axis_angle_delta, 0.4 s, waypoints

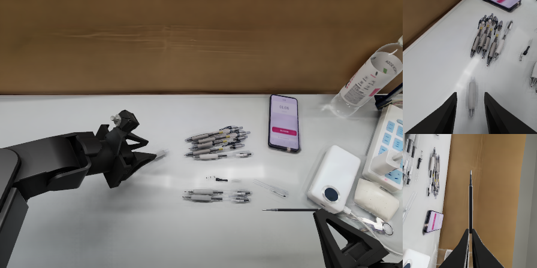R 428 -97 140, 90 43 -4, -1 10 99, 4. L 589 187 49, 39 -68 -62, -87 -50 0, 35. Camera 384 106 485, 48 -7 -87, -5 -100 5

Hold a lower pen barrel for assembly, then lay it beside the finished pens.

right position: -0.2 1.3 0.5; rotation: 0.81 0.05 0.58 1.6; gripper: 0.0
left position: 0.1 0.0 0.1; rotation: -0.34 -0.94 -0.04 0.4; gripper: 3.4
